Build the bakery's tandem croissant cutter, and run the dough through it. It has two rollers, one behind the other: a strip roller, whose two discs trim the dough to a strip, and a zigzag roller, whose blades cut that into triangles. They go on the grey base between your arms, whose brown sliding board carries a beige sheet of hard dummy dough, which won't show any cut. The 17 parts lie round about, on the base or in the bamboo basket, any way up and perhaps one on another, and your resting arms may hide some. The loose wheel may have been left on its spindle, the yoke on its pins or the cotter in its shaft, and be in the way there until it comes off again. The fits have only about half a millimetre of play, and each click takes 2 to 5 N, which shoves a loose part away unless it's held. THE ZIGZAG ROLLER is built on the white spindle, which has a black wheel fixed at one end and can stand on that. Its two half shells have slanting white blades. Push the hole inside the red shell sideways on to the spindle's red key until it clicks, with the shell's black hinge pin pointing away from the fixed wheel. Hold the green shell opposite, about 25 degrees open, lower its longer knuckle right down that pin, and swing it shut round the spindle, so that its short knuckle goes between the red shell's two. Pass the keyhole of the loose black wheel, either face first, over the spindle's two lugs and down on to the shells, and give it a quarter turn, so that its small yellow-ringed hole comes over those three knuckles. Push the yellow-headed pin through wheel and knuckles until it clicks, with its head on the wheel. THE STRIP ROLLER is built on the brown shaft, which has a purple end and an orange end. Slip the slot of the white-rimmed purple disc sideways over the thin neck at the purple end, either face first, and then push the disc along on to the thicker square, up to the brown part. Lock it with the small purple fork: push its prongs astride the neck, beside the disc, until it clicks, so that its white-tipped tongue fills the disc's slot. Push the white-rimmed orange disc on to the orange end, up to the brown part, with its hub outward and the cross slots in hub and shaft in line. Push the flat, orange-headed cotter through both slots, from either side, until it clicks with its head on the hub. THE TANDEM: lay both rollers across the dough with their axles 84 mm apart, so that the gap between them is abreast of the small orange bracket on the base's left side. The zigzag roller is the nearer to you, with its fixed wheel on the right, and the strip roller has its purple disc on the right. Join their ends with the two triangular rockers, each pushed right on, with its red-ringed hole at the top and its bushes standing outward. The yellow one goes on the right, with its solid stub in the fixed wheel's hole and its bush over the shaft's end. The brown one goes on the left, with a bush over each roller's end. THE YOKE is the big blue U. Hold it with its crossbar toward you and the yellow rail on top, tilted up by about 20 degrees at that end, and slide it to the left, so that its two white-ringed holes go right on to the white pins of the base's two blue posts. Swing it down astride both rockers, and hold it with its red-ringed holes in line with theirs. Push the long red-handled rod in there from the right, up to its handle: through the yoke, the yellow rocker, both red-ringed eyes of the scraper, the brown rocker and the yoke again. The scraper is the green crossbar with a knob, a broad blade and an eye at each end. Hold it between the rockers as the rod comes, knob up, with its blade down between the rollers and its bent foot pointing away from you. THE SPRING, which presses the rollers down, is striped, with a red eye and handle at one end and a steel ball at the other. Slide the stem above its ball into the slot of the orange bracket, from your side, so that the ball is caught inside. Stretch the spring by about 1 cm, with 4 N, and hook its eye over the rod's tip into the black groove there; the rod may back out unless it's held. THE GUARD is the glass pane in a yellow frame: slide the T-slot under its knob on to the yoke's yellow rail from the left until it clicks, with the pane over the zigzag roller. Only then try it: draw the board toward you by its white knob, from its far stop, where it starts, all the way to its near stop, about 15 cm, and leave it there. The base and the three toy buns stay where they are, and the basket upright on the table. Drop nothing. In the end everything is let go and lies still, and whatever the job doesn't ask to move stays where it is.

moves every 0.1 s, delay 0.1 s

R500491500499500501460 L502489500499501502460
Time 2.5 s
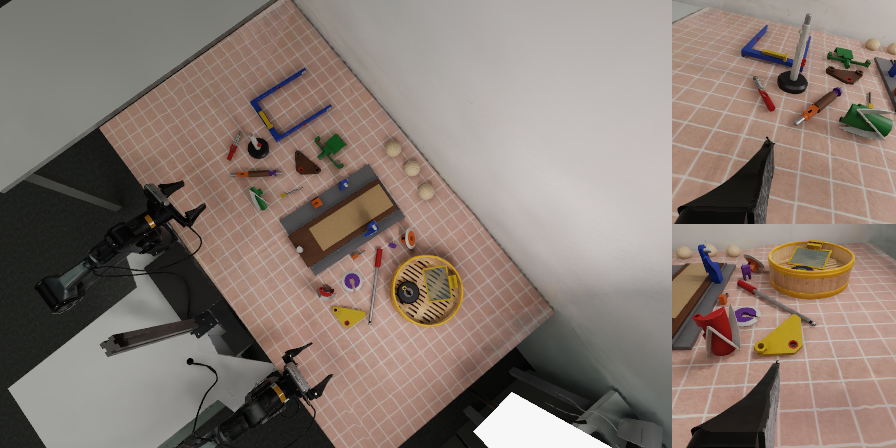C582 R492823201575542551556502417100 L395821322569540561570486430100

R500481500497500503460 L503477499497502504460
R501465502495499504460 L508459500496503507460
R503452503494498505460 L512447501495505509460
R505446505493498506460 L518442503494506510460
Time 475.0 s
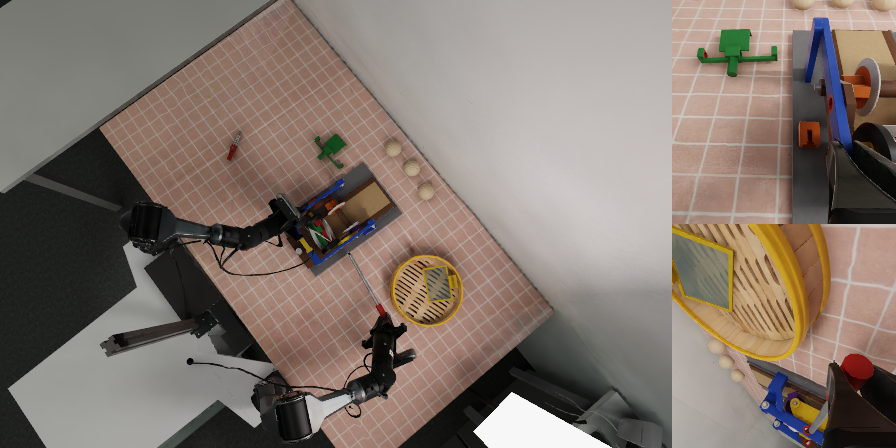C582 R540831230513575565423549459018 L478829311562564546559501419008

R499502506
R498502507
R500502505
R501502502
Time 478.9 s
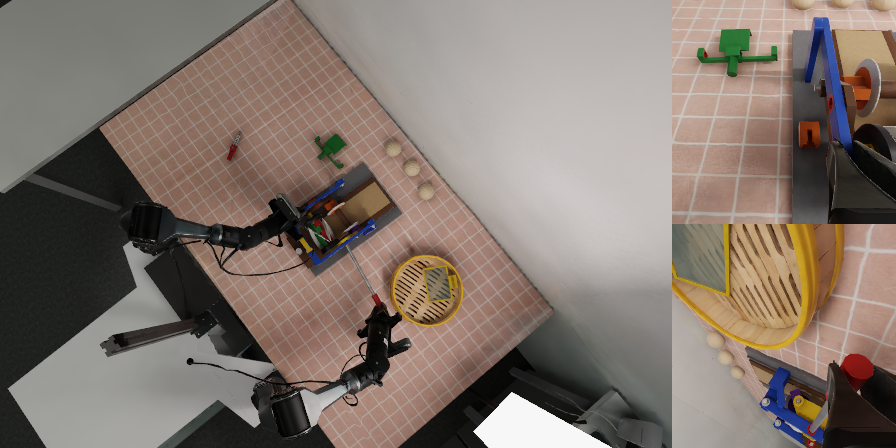C582 R537831238514575565424550459018 L478829311562564546559501419008

R503500504
R503501503
R503502503
R502502503
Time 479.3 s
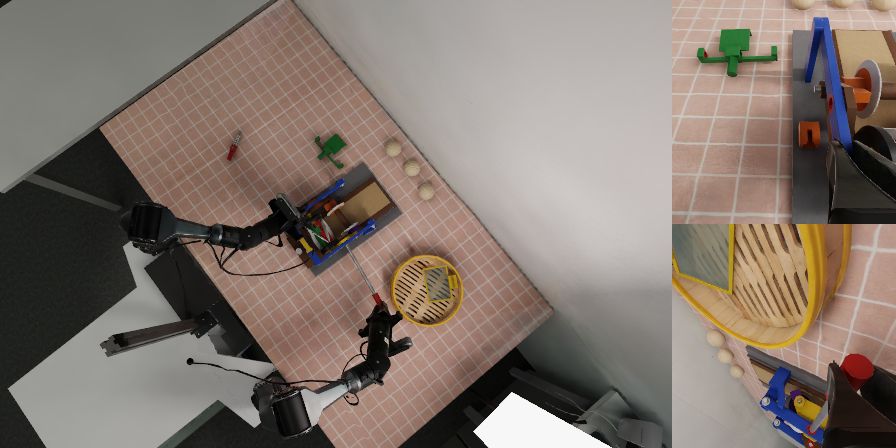C582 R538831238514575565425551458018 L478829311562564546559501419008

R502501503
R501501502
hold
hold
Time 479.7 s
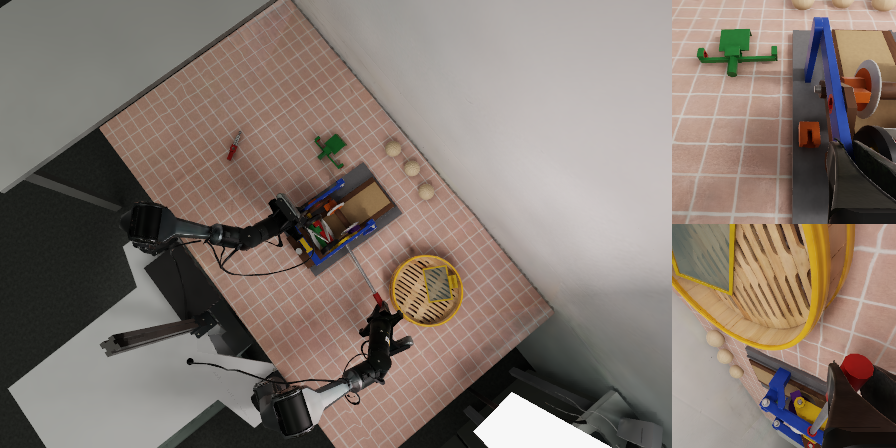C582 R538831239514575565425551458018 L478829311562564546559501419008

hold
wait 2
R503499502500498500490
R506499503499497499490
R507499503499496499490
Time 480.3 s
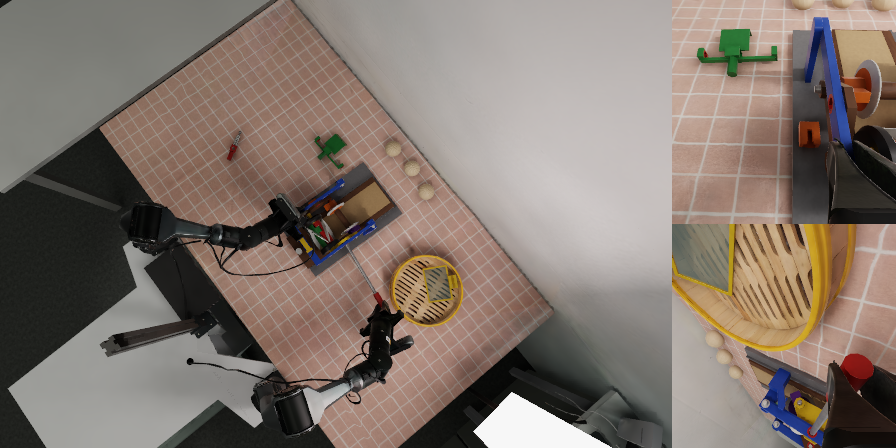C582 R539831239513575565425550457018 L478829311562564546559501419008

R507499503500496499490
R506500503500496500490
R507500503500495500490
R507499503500495499490
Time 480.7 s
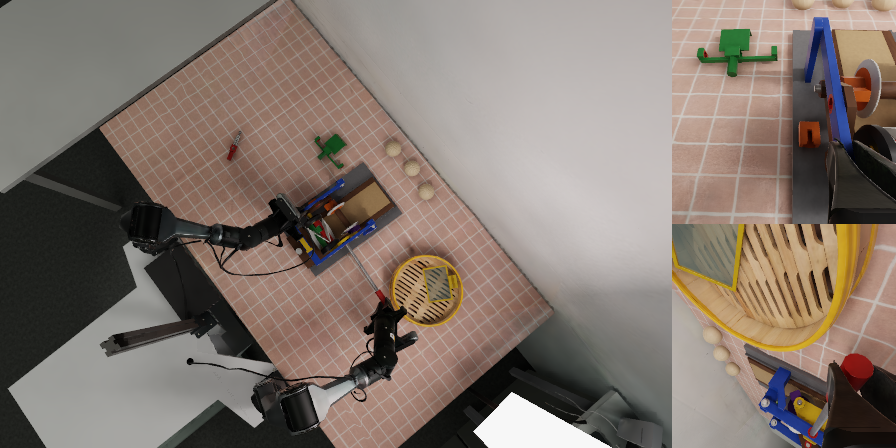C582 R541832241510575565427550453018 L478829311562564546559501419008

R507499503500495499490
R504499502500497499490
R502498501
R501498499
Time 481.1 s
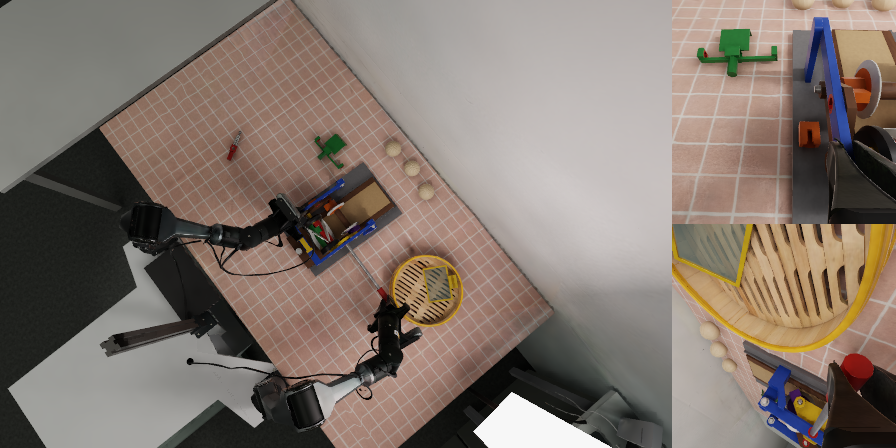C582 R542832243507575566429550450018 L478829311562564546559501419008

R501499498
R502499498
R502499498
R501499498
R501499498
R501499498
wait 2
L500499500500500500518
L500499500500500500518
L500499500500501500512
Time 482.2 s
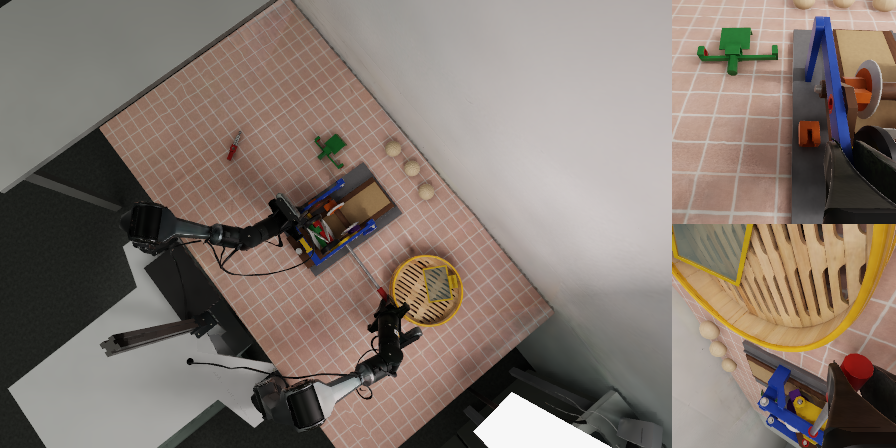C582 R542832243507575566430550450018 L478829311561564546561499421018

L501498500502503501500
L501498500503503501500
L501498499502503501500
L501499499502503500500
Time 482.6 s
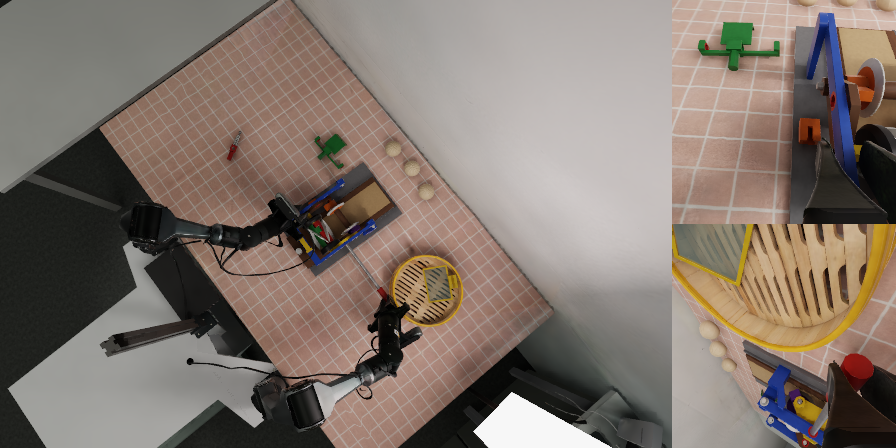C582 R542832243507575566430550450018 L478829311561565546561498421024

hold
hold
hold
hold
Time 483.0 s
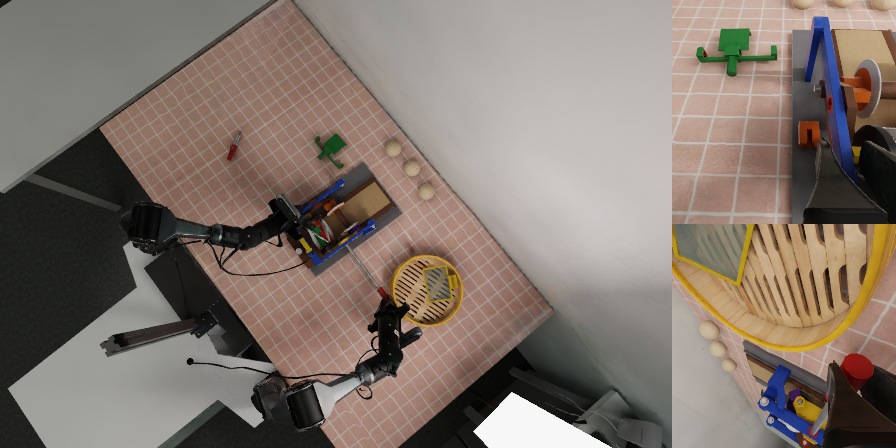C582 R542832243507575566430551450018 L478829311562564546559501419024

hold
hold
hold
L493492495
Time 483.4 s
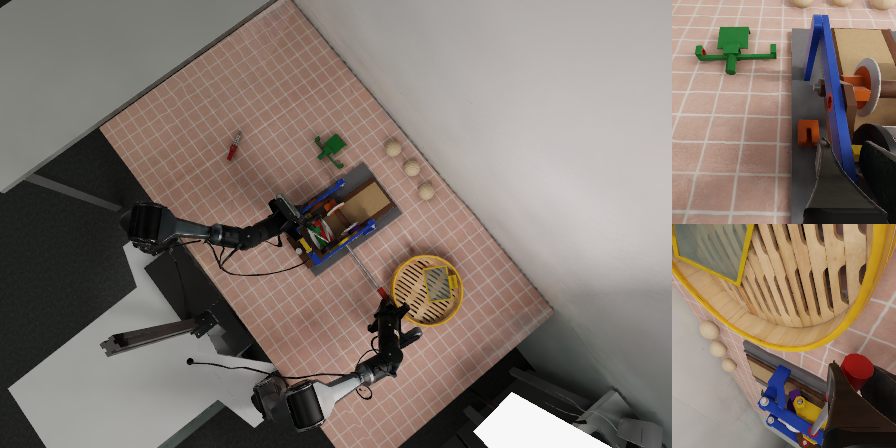C582 R542831243507575566430551450018 L478829311562564546559500419024

L485485490
L491476498502503501507
L499470508505507502507
L510473521510512504500
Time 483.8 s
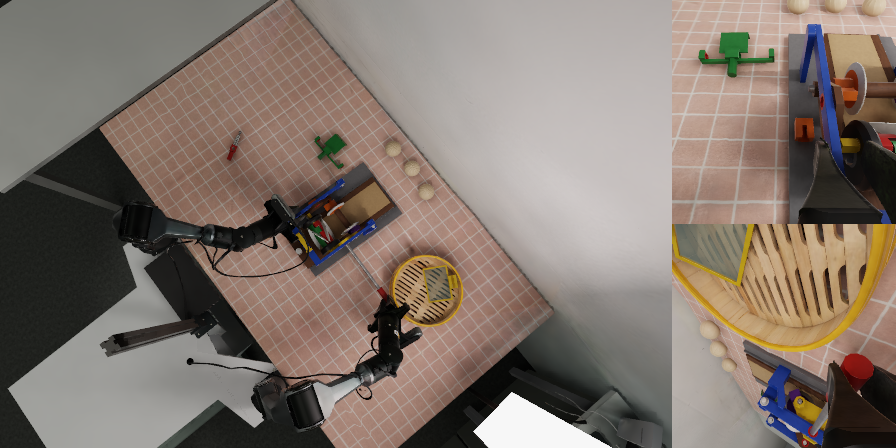C582 R542831243507575566430551450018 L475824309564563544557500418029

L520475528513516504500
L523481529515518505500
L522485526516519505500
L518491523517518506500
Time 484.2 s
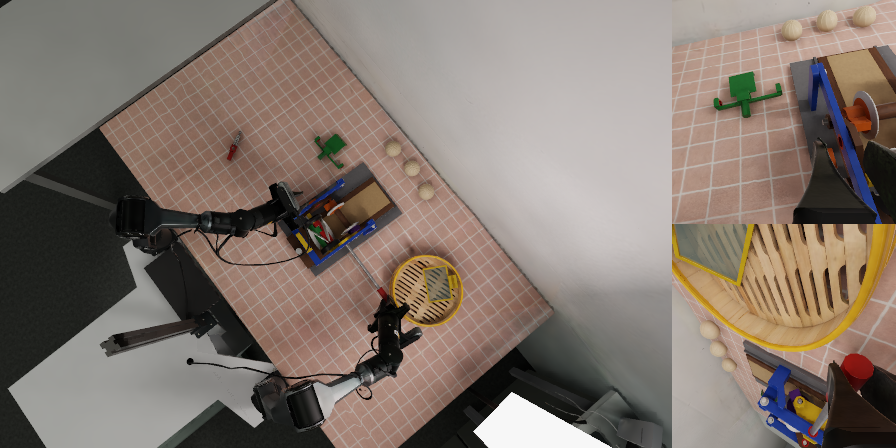C582 R542831243507575566430551450018 L480816319567561542543515411030

L516496522517518507500
L515499521518517507500
L514500520518517507500
L513501518517516507500
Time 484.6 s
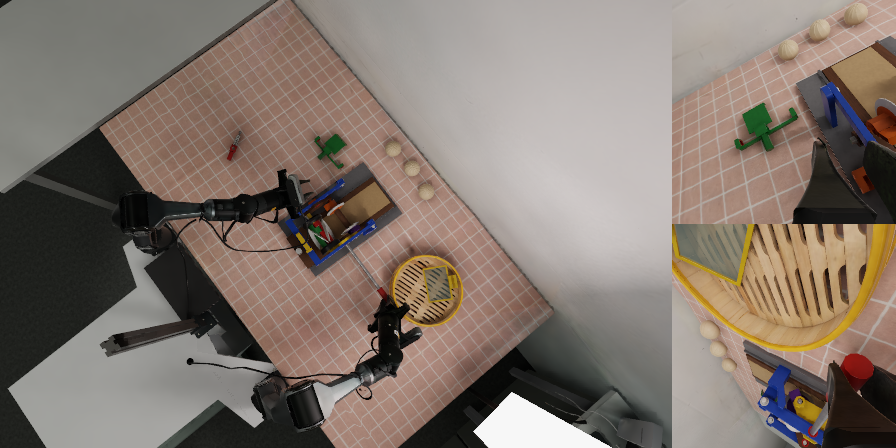C582 R542831243507575566430551450018 L484814327571558540523535409030

L512501518518516508500
L511502518519516508500
L510503517518516507500
L509505516517515507500
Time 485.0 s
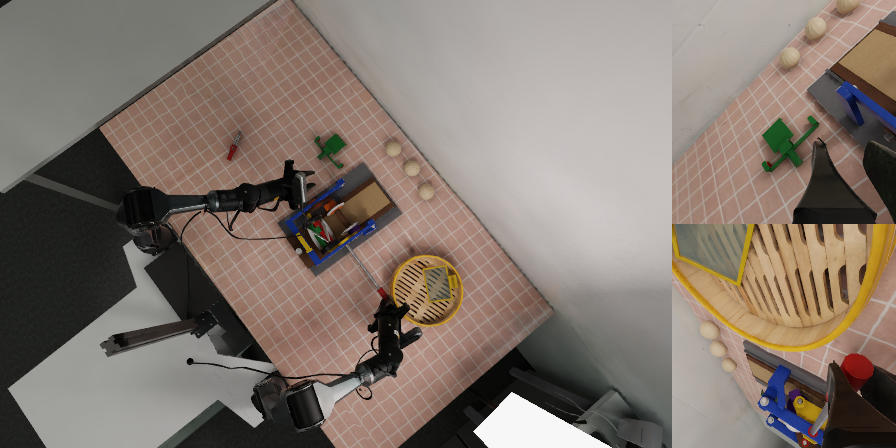C582 R542831243507575566430551450018 L486815333573557539502555416030

L509505516518516508500
L508506515519516508500
L508506515519516508500
L507508514517515508500
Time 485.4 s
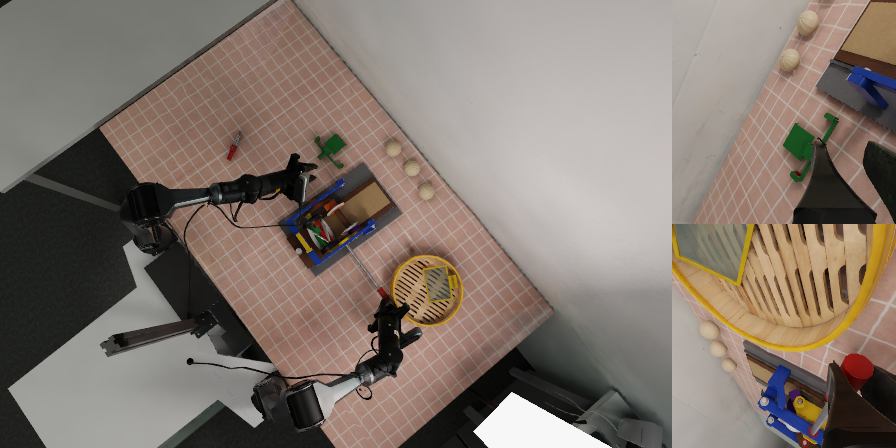C582 R542831243507575566430551450018 L487816339574556537483569430030

L507508514518515508500
L506508513518515509500
L505508513518515509500
L505509513518515509500
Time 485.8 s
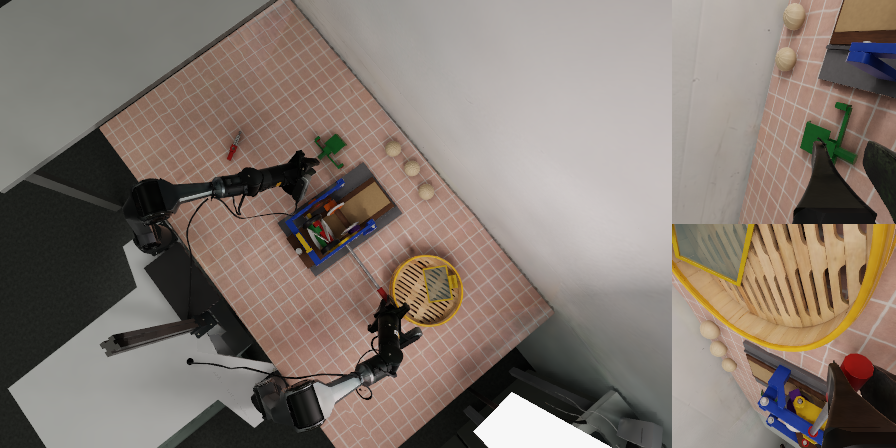C582 R542831243507575566430551450018 L488819344574556536465579449030

L505510512518515509500
L505511512518515509500
L504511511518515509500
L504512511518515510500
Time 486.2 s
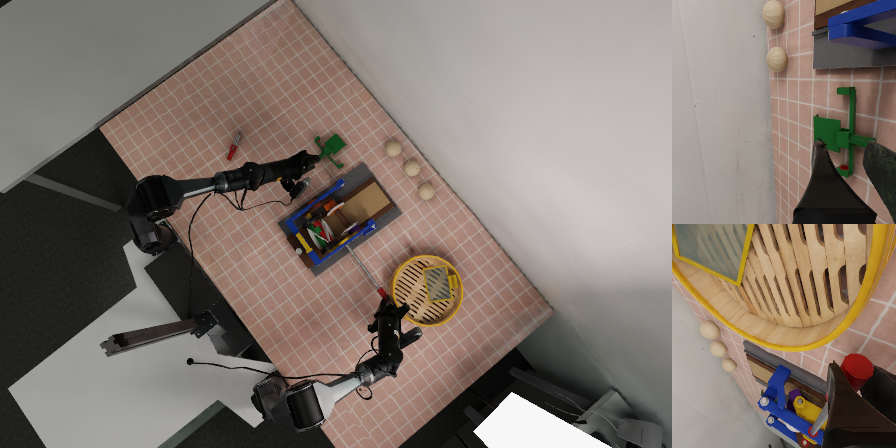C582 R542831243507575566430551450018 L488823348574557535450582472030

L503512510518515510500
L503512510518515510500
L503513509518515510500
L503513509518514510500
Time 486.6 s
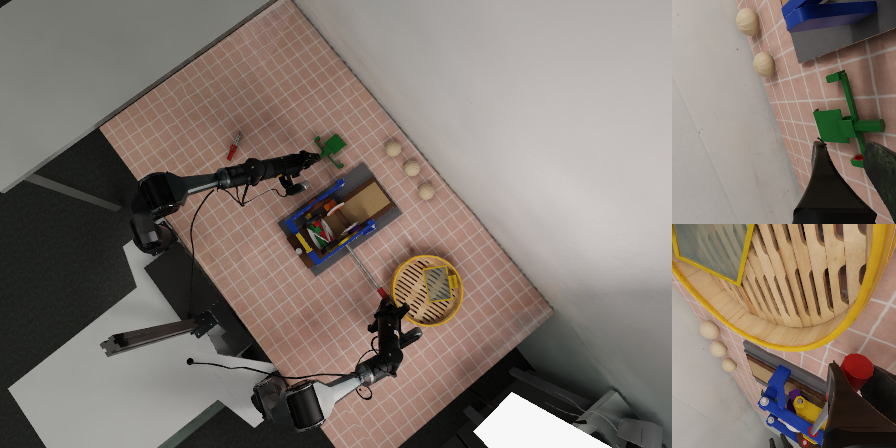C582 R542831243507575566430551450018 L487826351574559534438579498030

L503514508518514510500
L503514508518514511500
L502514508518514511500
L502514508519514511500
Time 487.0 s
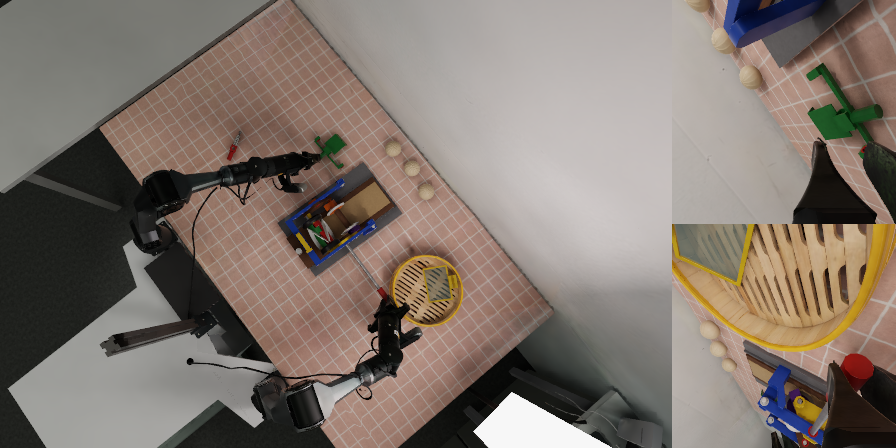C582 R542831243507575566430551450018 L487831353572561534431569523030

L502514508519514511500
L502513508518513512500
L501513508518512512500
L501513508519511513500
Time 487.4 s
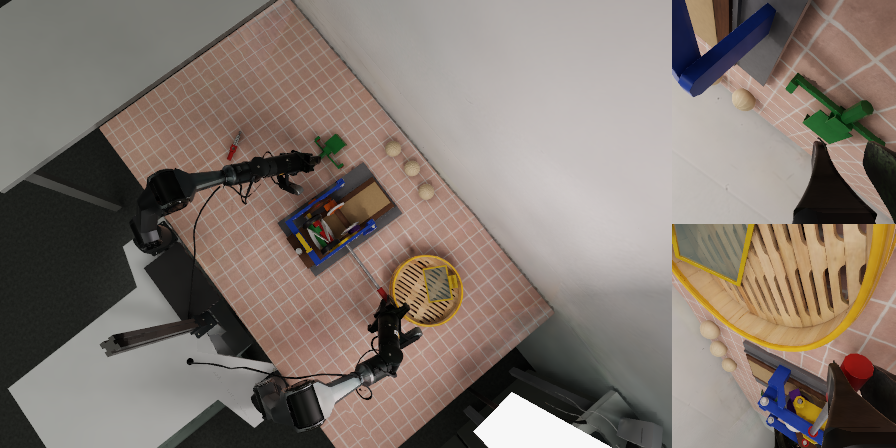C582 R542831243507575566430551450018 L487835354570563533430553548030

L501512509518510513500
L501508508513506509500
L502508505512505509500
L503508503513506511500
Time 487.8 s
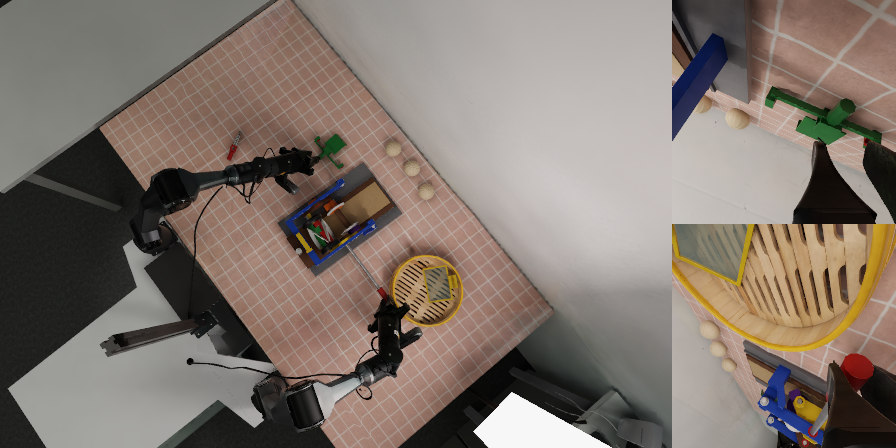C582 R542831243507575566430551450018 L486838356567565537431534564030

L503507502511505509500
L502508501513505511500
L501509501514505512500
L501508500515505513500
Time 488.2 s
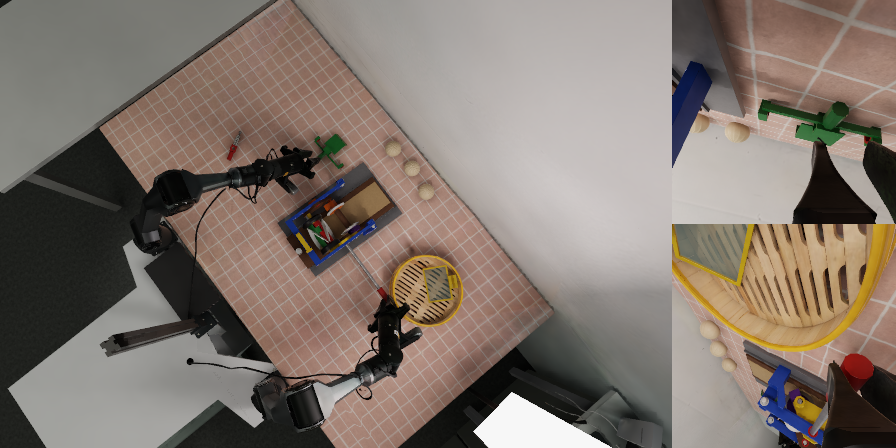C582 R542831243507575566430551450018 L486840356563566541433518572030

L501506499514505512500
L501504500509502508500
L502503501504500504500
L502503501
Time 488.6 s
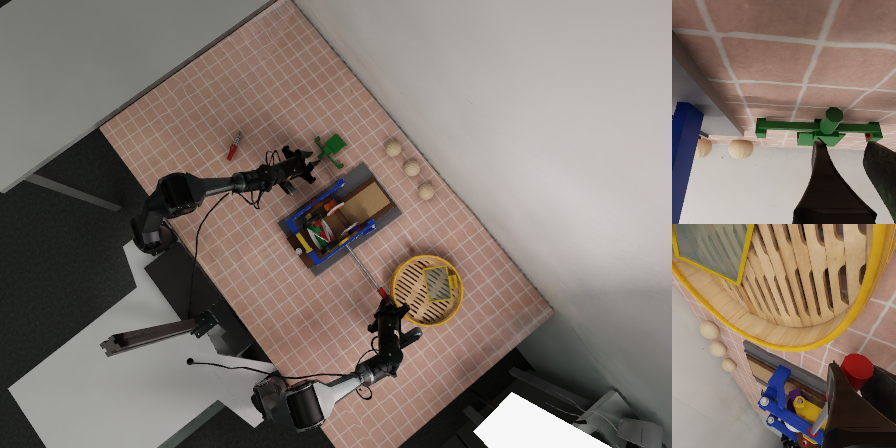C582 R542831243507575566430551450018 L486841356558567546437501578030

L502503501
L502503501
L502503501
L501503500
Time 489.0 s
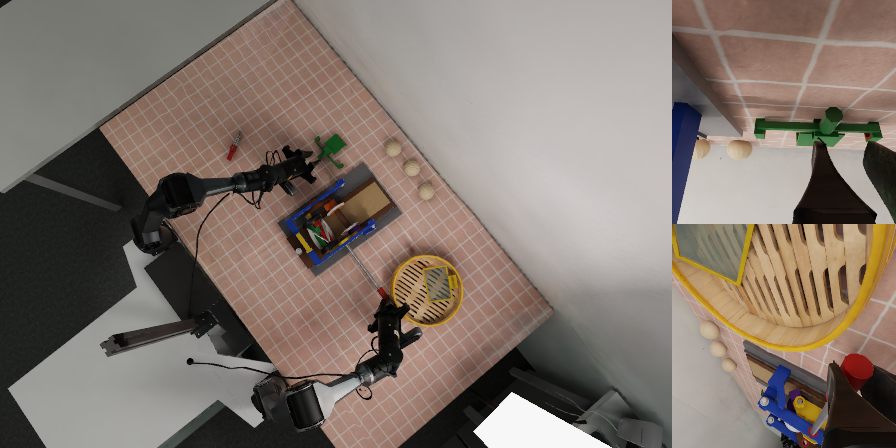C582 R542831243507575566430551450018 L486841356557567547436501577030

hold
hold
hold
hold
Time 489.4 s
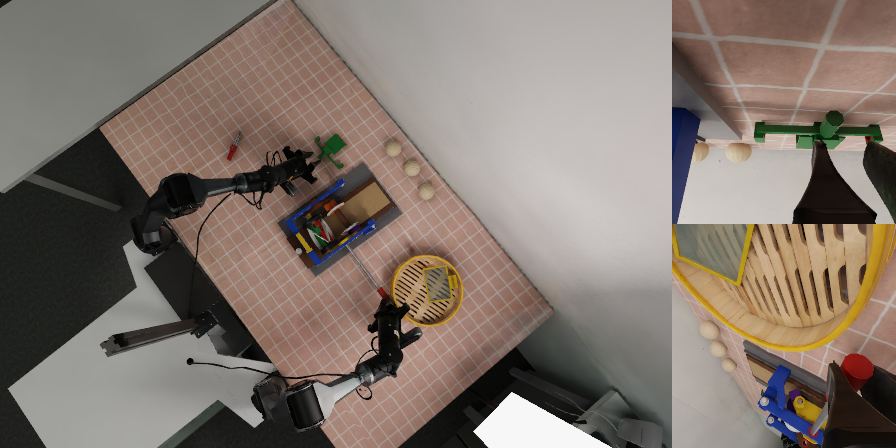C582 R542831243507575566430551450018 L486842356557568547436500577030

hold
L505505505
L509510508501500500500
L508511508
L506510508
L506508509
